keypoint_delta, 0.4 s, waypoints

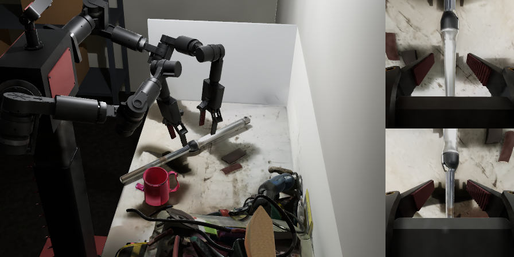R -57 1184 1603, 22 97 6, 61 -9 -79, 71. L 62 1181 1686, -11 99 -4, -59 -3 80, 71. Camera 1269, 0 57 82, 100 0 0

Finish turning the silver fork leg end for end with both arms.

R500478501498501502502499494 L500478500497500503503500497
